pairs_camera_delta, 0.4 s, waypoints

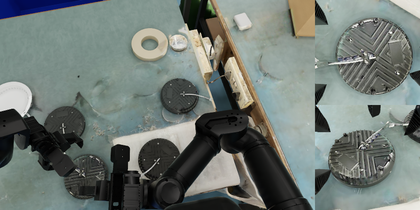R -211 280 782, -63 27 73, 78 24 58, 62. L -311 182 859, 8 44 89, -72 65 -25, 94. Camera 889, 0 -37 -93

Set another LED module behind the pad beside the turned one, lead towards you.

R: position x=+3 y=+8 z=-2 rotation rx=+0.0 ry=-0.3 rz=-0.9 grip=-1 | L: position x=+3 y=+4 z=-2 rotation rx=+0.0 ry=+0.2 rz=+0.1
